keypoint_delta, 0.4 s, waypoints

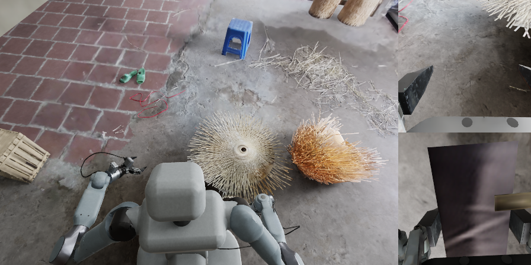R 360 1479 266, 0 100 0, -30 0 95, 70. L -369 1257 547, 56 56 62, 74 0 -67, 101. Camera 1554, 0 85 52, 100 -1 0

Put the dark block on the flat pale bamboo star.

R515419479489502554511496476
